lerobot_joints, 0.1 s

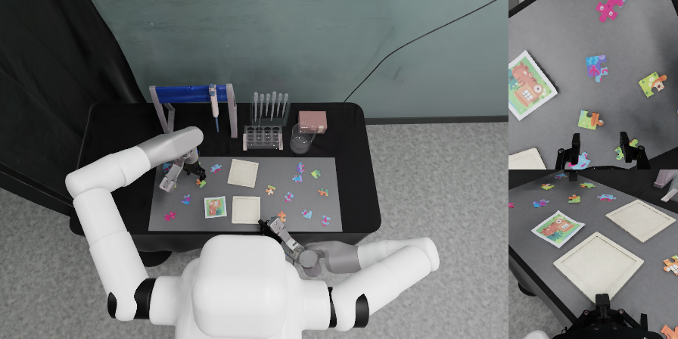R joints 56 60 -126 -123 47 -15 -39, 269 -54 35, 61 64 -47, 73 -69 0, 0. L joints -97 32 120 -75 43 -67 -33, 439 211 72, -11 3 -99, 42 91 -2, 52. Camera 19 -30 1186, 38 1 -93, 4 -100 1
{"right_j1.pos": 55.8, "right_j2.pos": 59.6, "right_j3.pos": -125.9, "right_j4.pos": -122.9, "right_j5.pos": 47.1, "right_j6.pos": -14.7, "right_j7.pos": -39.0, "right_grip.pos": 0, "left_j1.pos": -97.4, "left_j2.pos": 31.5, "left_j3.pos": 119.6, "left_j4.pos": -74.7, "left_j5.pos": 42.7, "left_j6.pos": -67.1, "left_j7.pos": -33.0, "left_grip.pos": 74}

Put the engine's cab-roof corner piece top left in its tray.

{"right_j1.pos": 55.7, "right_j2.pos": 59.4, "right_j3.pos": -125.9, "right_j4.pos": -122.8, "right_j5.pos": 47.2, "right_j6.pos": -14.8, "right_j7.pos": -39.0, "right_grip.pos": 0, "left_j1.pos": -92.7, "left_j2.pos": 34.0, "left_j3.pos": 117.9, "left_j4.pos": -82.2, "left_j5.pos": 74.4, "left_j6.pos": -61.2, "left_j7.pos": -12.8, "left_grip.pos": 73}
